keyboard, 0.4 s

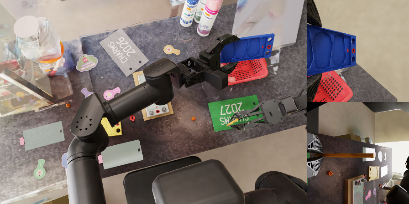R 284 828 138, -85 49 -21, -24 0 97, 6. L 316 756 400, 87 18 46, 15 80 -59, 88. Camera 931, 0 97 26, 100 0 0

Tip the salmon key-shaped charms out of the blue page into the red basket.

R> x6 L> a24 f10 s26 k20 q4 l8 x17
